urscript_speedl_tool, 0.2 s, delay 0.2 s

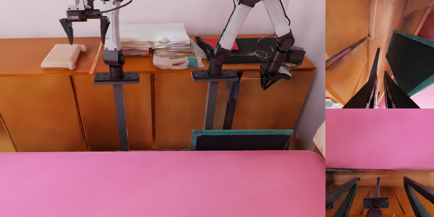R -244 351 845, 3 89 -46, -100 1 -4, 98. L 484 698 1122, -14 99 5, 19 7 -98, 17. Camera 855, 0 59 80, 100 0 0

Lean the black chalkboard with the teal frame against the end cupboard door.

speedl(in_tool([0.000, 0.000, 0.000, 0.00, 0.00, 0.00]), a=5) # right
rq_move(0) # right
speedl(in_tool([-0.167, 0.253, -0.014, 0.26, 0.29, 0.31]), a=5) # left
rq_move(171) # left
